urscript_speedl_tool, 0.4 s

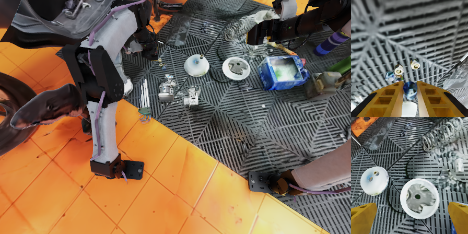R 303 369 421, -30 76 58, 95 18 25, 93. L -122 492 476, 14 96 23, -3 -23 97, 17. Camera 560, -4 95 30, 100 4 0

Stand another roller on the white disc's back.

speedl(in_tool([0.000, 0.000, 0.000, 0.00, 0.00, 0.00]), a=5) # right
rq_move(3) # right
speedl(in_tool([-0.152, -0.003, -0.019, -0.40, 0.66, 0.94]), a=5) # left
rq_move(224) # left
